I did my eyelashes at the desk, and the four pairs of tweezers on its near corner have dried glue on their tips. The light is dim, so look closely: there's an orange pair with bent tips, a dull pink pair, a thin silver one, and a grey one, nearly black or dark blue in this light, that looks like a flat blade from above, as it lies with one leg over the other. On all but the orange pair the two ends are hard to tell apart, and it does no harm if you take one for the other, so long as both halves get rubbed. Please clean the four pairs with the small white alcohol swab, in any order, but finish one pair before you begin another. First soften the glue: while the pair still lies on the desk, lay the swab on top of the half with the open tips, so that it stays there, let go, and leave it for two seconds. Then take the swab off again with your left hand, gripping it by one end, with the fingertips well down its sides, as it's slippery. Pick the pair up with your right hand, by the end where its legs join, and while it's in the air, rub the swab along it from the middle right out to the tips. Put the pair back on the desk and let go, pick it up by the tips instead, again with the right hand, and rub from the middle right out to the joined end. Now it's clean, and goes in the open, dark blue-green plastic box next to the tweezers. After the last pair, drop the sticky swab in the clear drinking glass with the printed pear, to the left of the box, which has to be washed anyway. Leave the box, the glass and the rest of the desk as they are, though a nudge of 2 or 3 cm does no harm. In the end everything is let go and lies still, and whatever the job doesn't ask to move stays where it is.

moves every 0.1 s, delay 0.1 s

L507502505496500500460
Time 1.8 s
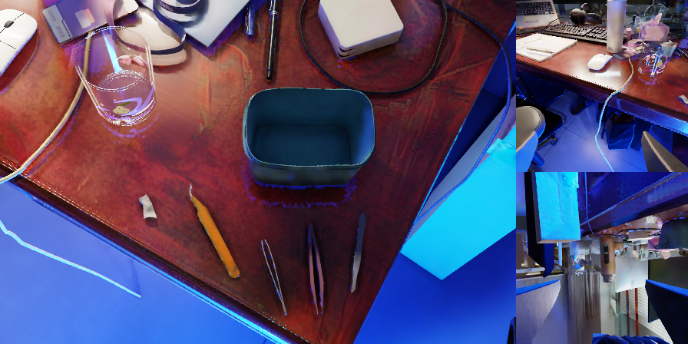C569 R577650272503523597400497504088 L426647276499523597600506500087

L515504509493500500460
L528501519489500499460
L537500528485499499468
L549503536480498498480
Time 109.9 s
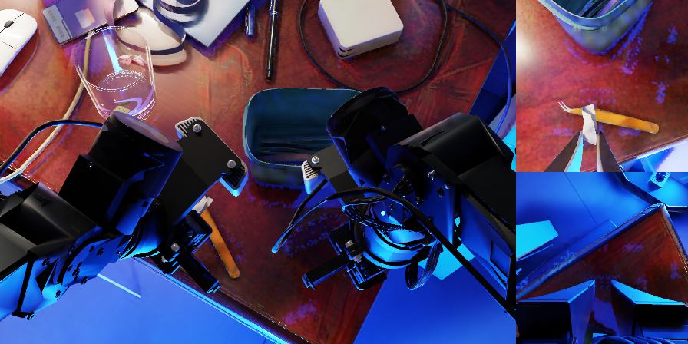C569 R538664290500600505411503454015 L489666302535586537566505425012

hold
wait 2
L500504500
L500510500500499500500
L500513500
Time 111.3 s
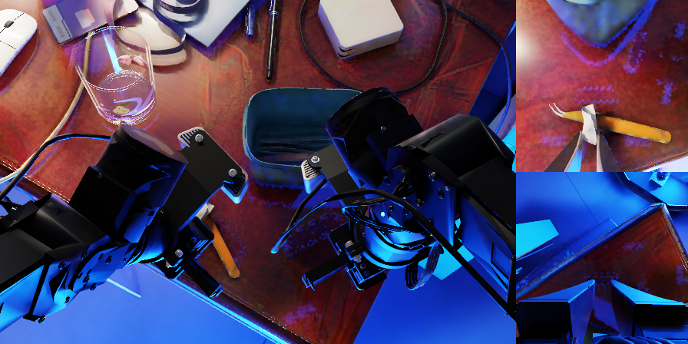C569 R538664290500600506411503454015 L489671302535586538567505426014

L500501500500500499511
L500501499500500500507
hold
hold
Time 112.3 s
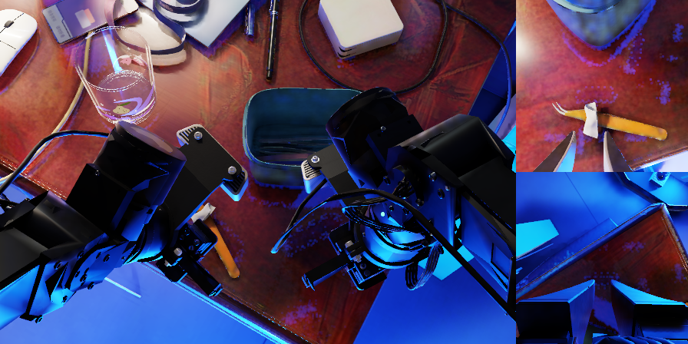C569 R538664290500600506411503454015 L489669302535586538567505426023

L500495500
L500496500
L500496500
L500496500
L500496501
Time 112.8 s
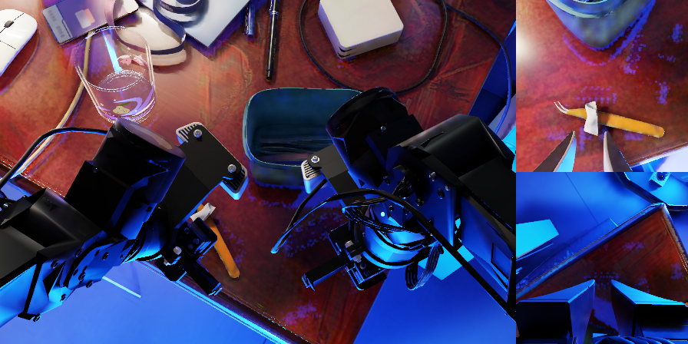C569 R538664290500600506411503454015 L489668302535586537567505426023

L500497501
hold
hold
hold
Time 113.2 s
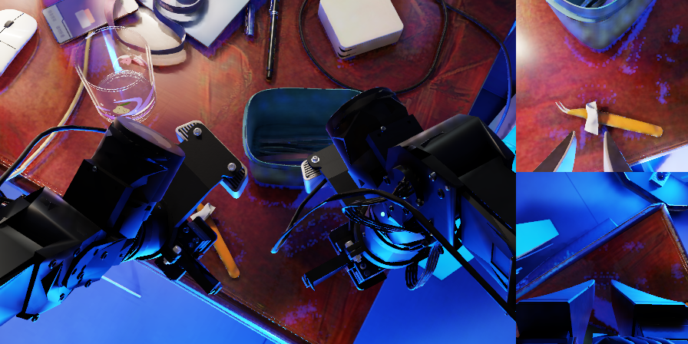C569 R538664290500600506411503454015 L489668302535586538567505426023

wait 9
L501503500500498499500
L502505501500497499500
L502508502500497500500
L501512501500497500500
L500513500
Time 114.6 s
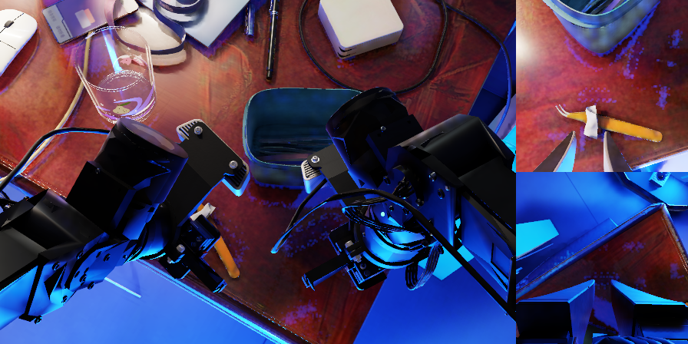C569 R538664290500600506411503454015 L490669303535585539569505428023

L499511501
L499508501
L499506500
L499505500
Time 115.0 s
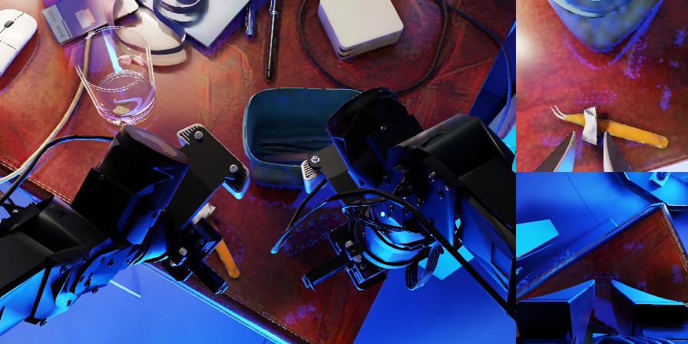C569 R538664290500600506411503454015 L490670303535585539570505428023

L499505500
L499505500499499501495
L499503499499500501495
L500501500500500500492
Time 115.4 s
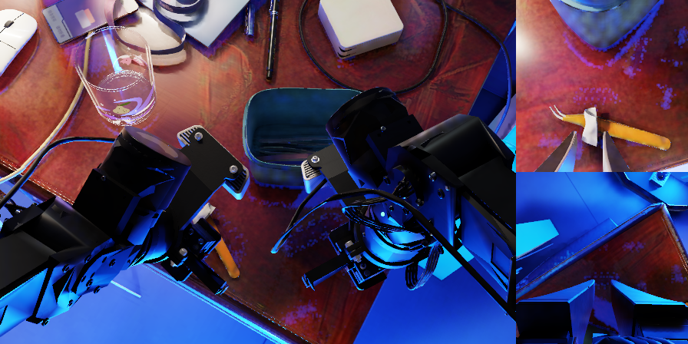C569 R538664290500600506411503454015 L490672303534586539570505429019

L500501500500500500492
L500501500500500500493
L500500500500500500494
L500500500500500500495
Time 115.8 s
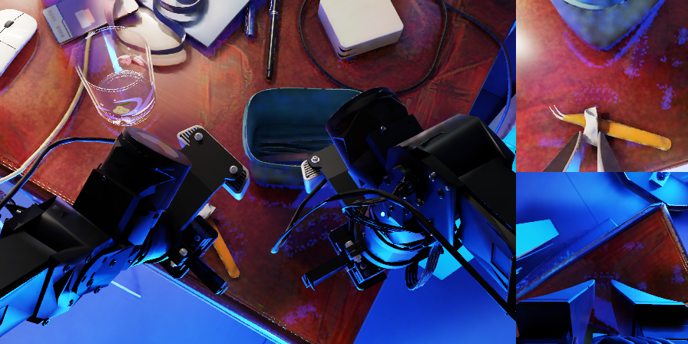C569 R538664290500600506411503454015 L490672303534585539570505429012

L500500500500500500495
R500500500500500500509 L500494499500500500506
R500500500500500500509 L500488499
R491501500500500500505 L492484498502505497500
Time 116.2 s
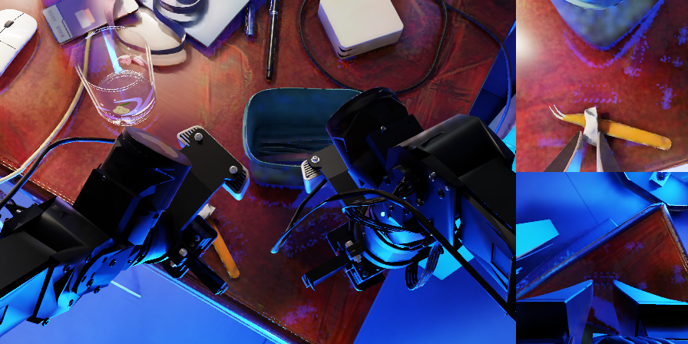C569 R538664290500600506411503454022 L489671302534586538570505429012

R482501500 L486481497505509494500
R466503499 L474484493508518489500
R456505497 L468487490511525485500
R448506496498500500500 L469488491513527484500
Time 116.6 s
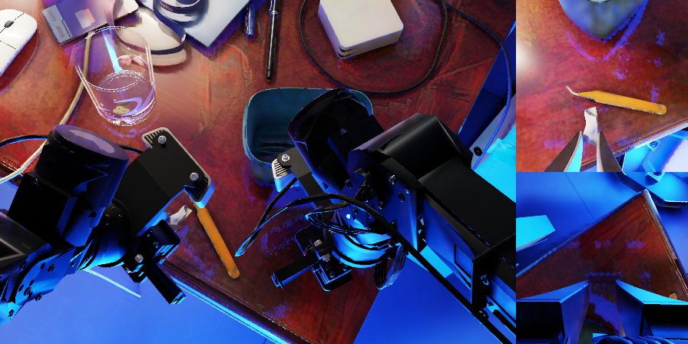C569 R525664291500600507412503453023 L479666300550578537558501419012

R447506496 L474487491514527485500
R452506496 L487489493510519490500
R458505496 L496491495506512494500
R475504497 L503494496503506497500
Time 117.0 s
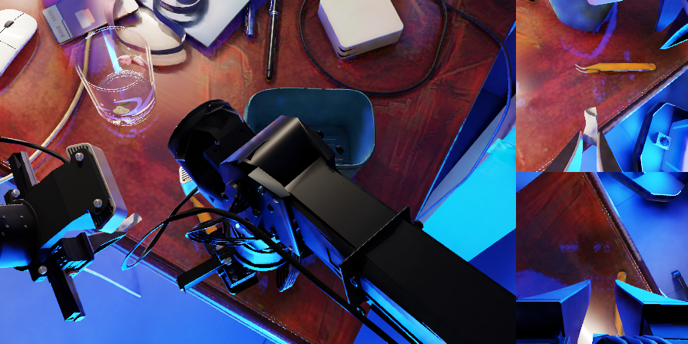C569 R504666291499600506412502452023 L472664298568566531539504408012

R489503498 L502495497501503498500
R498502499 L502496498
L502496498
R500502498 L502496498
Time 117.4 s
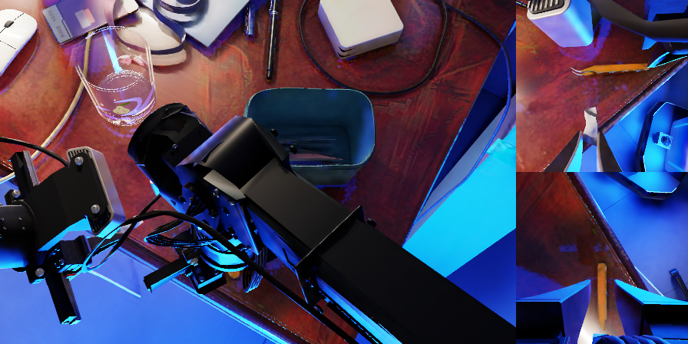C569 R503666291500600506412502453023 L472663298568566531538504408012

R500502499 L502496498
L502497499
hold
hold
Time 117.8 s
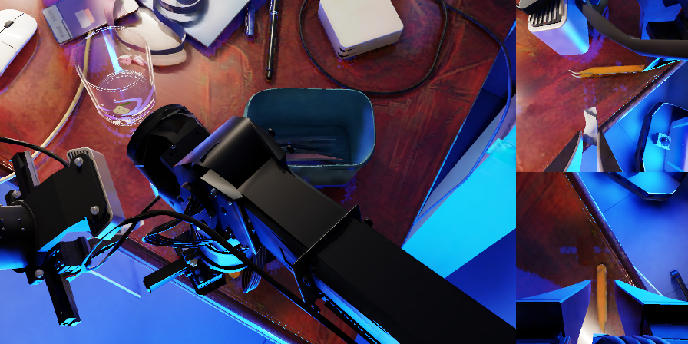C569 R503666290500600505412503453023 L472663297569565530537504407012

hold
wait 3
R500505499
R500511499
R499514500
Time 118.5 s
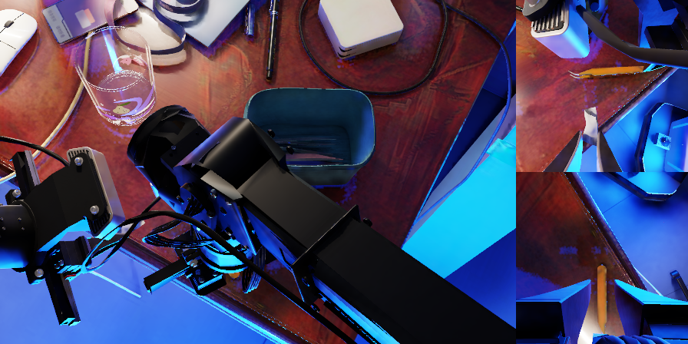C569 R503668290501600505412503453023 L472662297570565530537504407012

R498514501501501501500
R498511501
R499508501
R499504501
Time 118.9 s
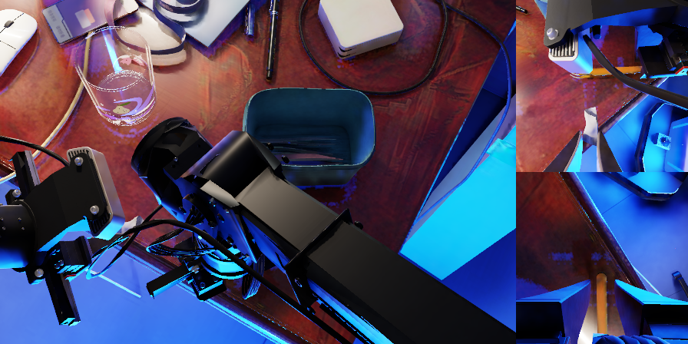C569 R503672290500600505411503454023 L472662297570565530537504407012

R499502500
hold
hold
R500501500500500500495
R499501500500500500495
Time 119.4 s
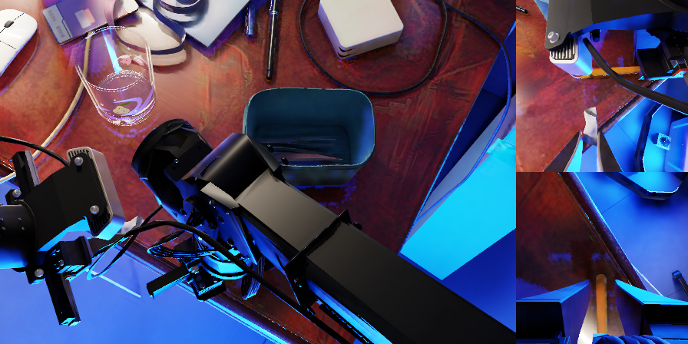C569 R503673290500600505411503454021 L472662297570565530537504407012

R500501500500500500492
R500501500500500500492
R500501501500500500493
R501501501500500500494
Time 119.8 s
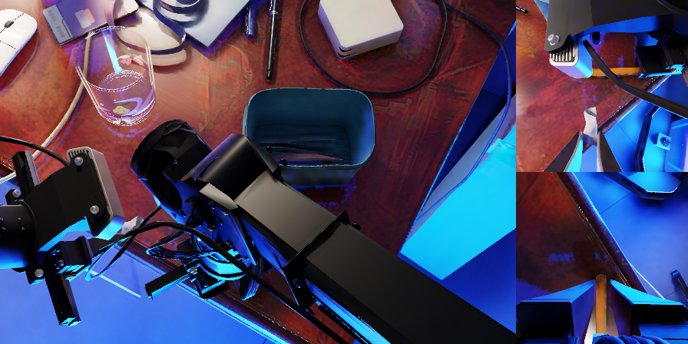C569 R502673290499600505411502454011 L472662297570565530537504407012

R501500501500500500495
R501500501500500500495
R501501501500500500495
R501494501500500500506
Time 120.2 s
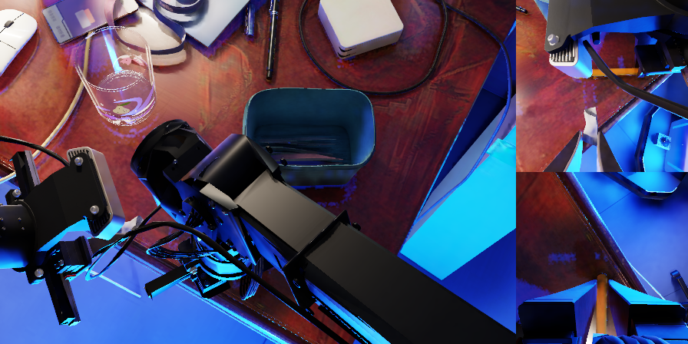C569 R502673290499600505411502454010 L472662297570565530537504407012

R501487500
R508481497498502506500 L508499498500502500500
R514477493497504514500 L517498496500503500500
R523476488493508528500 L535495491500506500500
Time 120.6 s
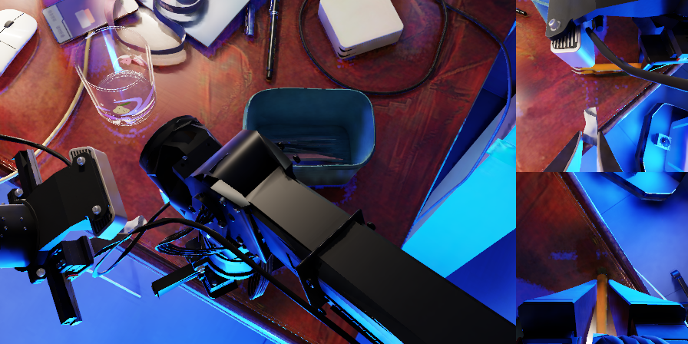C569 R506669288495600503410496457010 L475662296571565529534504406012

R529479485492511539500 L547494489500508500500
R534479482490513547500 L559492488500509500500
R535477482490514552500 L564492487500509501500
R533476481491513552500 L567491486500510501500
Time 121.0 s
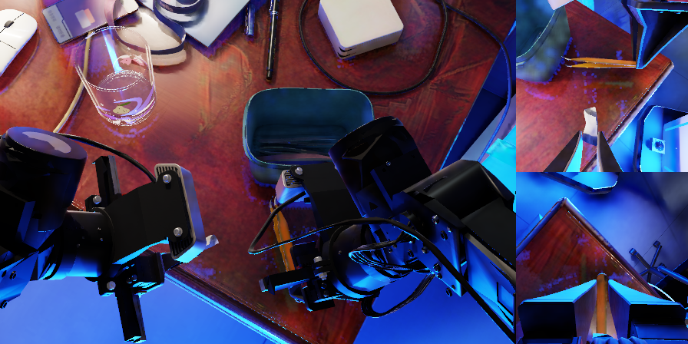C569 R525665278439579497422439485010 L501657289575563517517505402012

R532475481492511550500 L565492486499510501500
R524477485495508541500 L557495488499508502500
R518479488497507534500 L550496489499507502500
R508485492499503521500 L534499493499504502500
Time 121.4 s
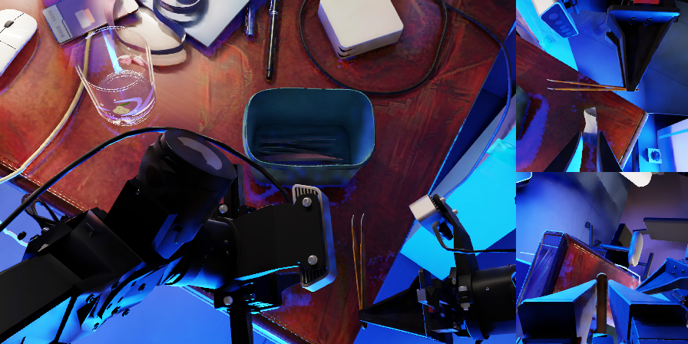C569 R533661272411546503454411499010 L522653284577563506504505400012

R501489496500500511500 L521501496499502502500
R497491499502499506500 L508503500
R497492500501500505500 L501504502
R497492500500500505500 L499504503
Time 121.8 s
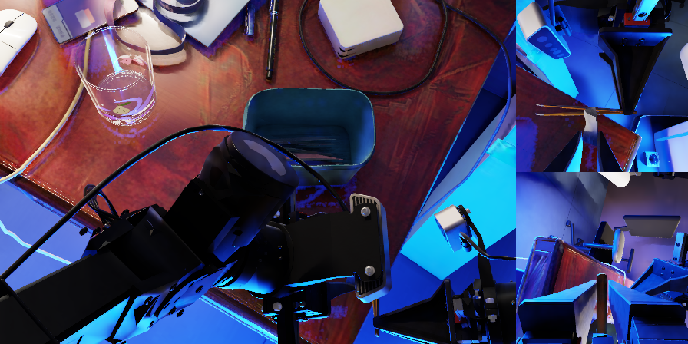C569 R534661271409540503460409499010 L527653282577564503501504400012

R497493500501500504500 L499504503
R497493500501500504500 L499504502
R498495500501500503500 L499504502
R499496500 L499503502
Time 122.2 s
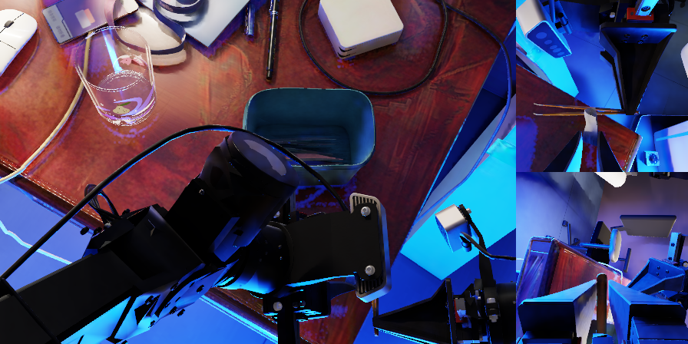C569 R533659271407538504462407499010 L527653283576564504502504400012

R499498500 L500502501
hold
hold
hold
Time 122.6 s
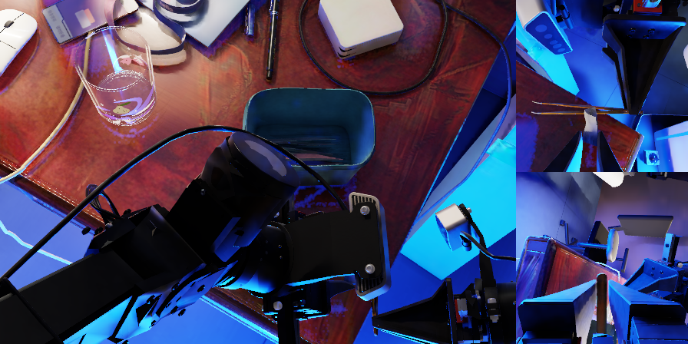C569 R533659271407537504463407498010 L527654283576565505502504400012

hold
L503503500
L505506500
L508508500
L510509500
L508506501
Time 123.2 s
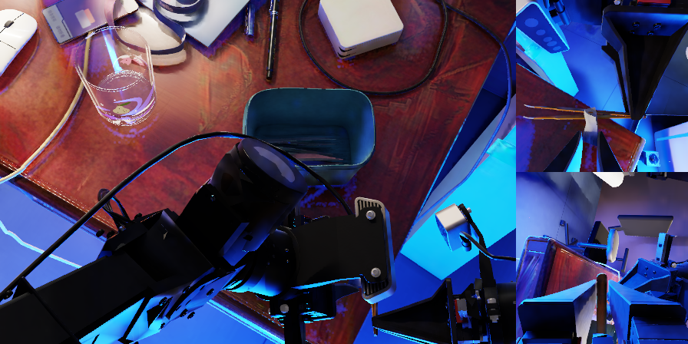C569 R533659271408538503462407499010 L529656283576564504502504400012

R499498500 L504506502
R499496499 L501505505
R499496498 L500505507
R499496497 L498506509
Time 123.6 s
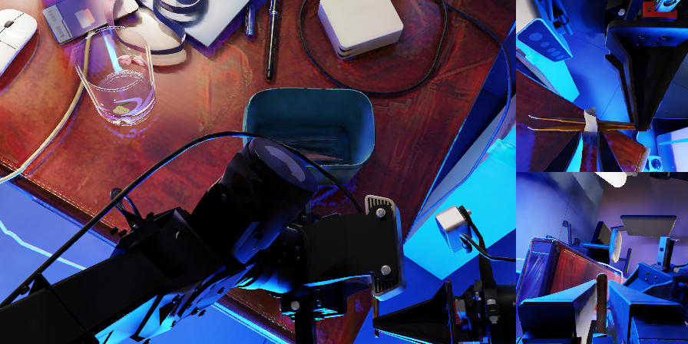C569 R534660271408539504461408499010 L532656284577563504502505400012

R498496497 L497506511
R498496497 L497507514501499503500
R498496497 L497509515501499503500
R498496497 L496509515500499503500
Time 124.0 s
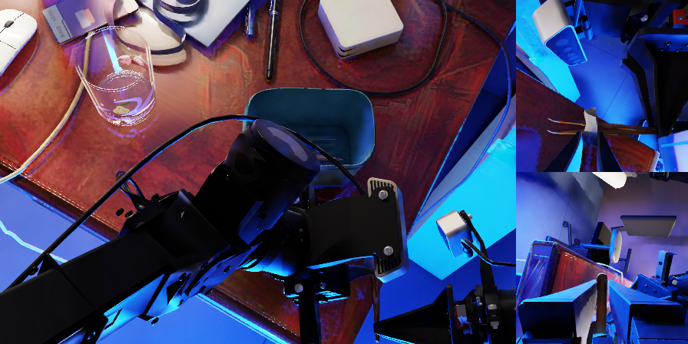C569 R534660270408539503461408500010 L532656288578563504502504400012

R499496497 L496509515500499503500
R499496498 L496509515500499503500
R499496498 L497510513500500503500
R499496498 L498510511
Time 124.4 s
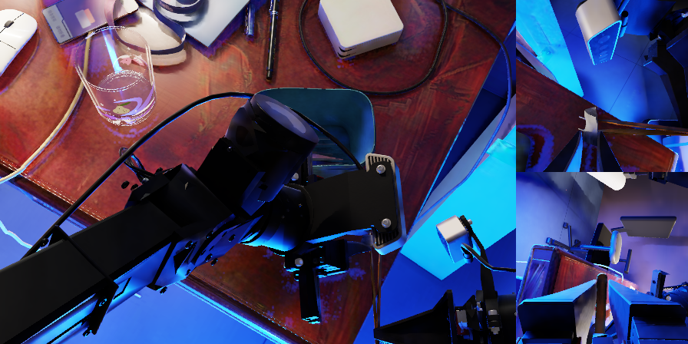C569 R533660268408539503461408500011 L532658294577563505503504400012

R499496498 L498509509
R499498498 L497506507
R500501498 L497502505
R500506501500500491500 L487495503
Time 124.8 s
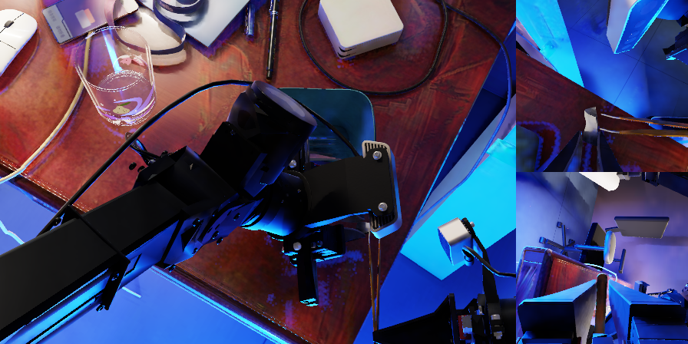C569 R532658268406535504465406499011 L532660297576565505503504400012

R498509504501500483500 L475492502
R495516510501500468500 L460494502500501498500
R494521516501501456500 L452495503501502496500
R493524521502503447500 L443499506501502495500
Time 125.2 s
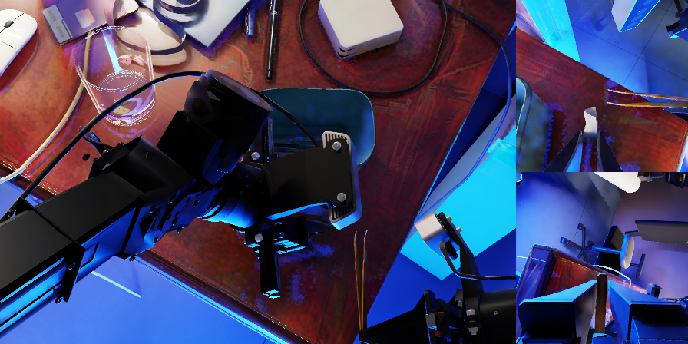C569 R529659270421561501439421495011 L518660299576565505504503400012

R495526522503505443500 L438501507502502494500
R498526521503505444500 L436501507502503493500
R502525520503506446500 L436501506502503493500
R506522516503505458500 L443501503501504494500
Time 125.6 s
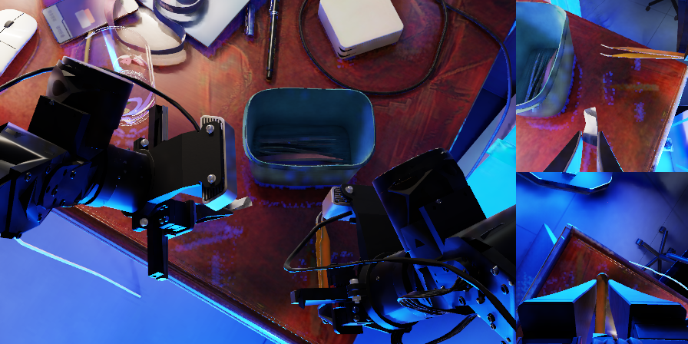C569 R524665277475597502404475492011 L492662305580560507506503400012

R509519512504505468500 L449501500501504495500
R512516509503504481500 L467499497501504496500
R511514508504503489500 L482499496500503496500
R510511508504502494500 L494499495499503497500
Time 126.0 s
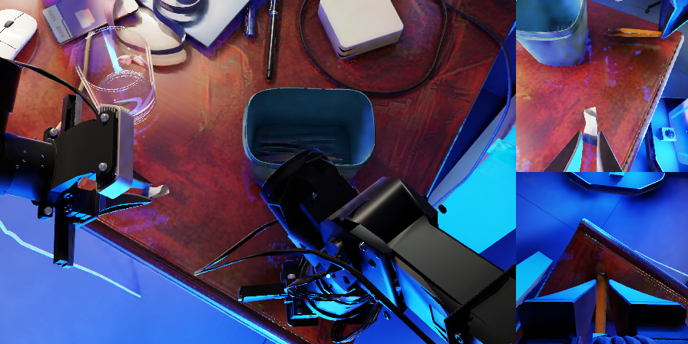C569 R524670278497600502400497494011 L477663306582557507505505400012

R509510508504502495500 L500498496499502497500
R508506508504502495500 L501497497
R508504508503501495500 L502497497
R508502507503501495500 L501497497
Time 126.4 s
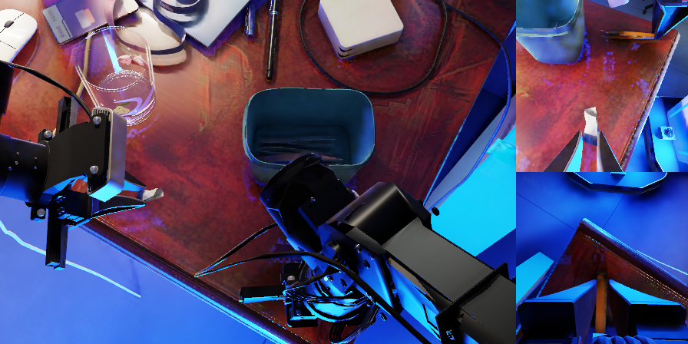C569 R524672278498600502400498494011 L477663306582557506504505400012

R508502507504501495500 L501497497
R508501507504501495514 L501498497
R508501507504501495514 L500499498
R506501505503501497508
